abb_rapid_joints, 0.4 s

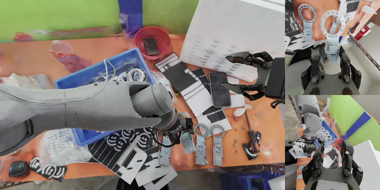R joints 67 -51 -101 -114 -25 -11 -56, 394 -178 420, 32 90 -29, 92 -22 34, 56. L joints 12 -80 15 -83 -82 41 -8, 285 -130 156, -18 -51 -84, 32 -84 44, 40. Camera 198 13 851, 30 0 -95, 1 -100 0
T_ROB_R: MoveAbsJ [67.4,-51.3,-100.8,-113.7,-25.3,-11.4,-55.9], vmax, fine, tool0;
T_ROB_R: g_MoveTo 56.0;
T_ROB_L: MoveAbsJ [12.1,-80.3,15.1,-83.4,-81.9,40.6,-8.3], vmax, fine, tool0;
T_ROB_L: g_MoveTo 40.1;

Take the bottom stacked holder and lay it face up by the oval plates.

T_ROB_R: MoveAbsJ [67.5,-51.3,-100.9,-113.8,-25.3,-11.5,-55.9], vmax, fine, tool0;
T_ROB_R: g_MoveTo 55.6;
T_ROB_L: MoveAbsJ [15.7,-100.0,27.1,-75.0,-72.9,49.2,6.6], vmax, fine, tool0;
T_ROB_L: g_MoveTo 20.4;
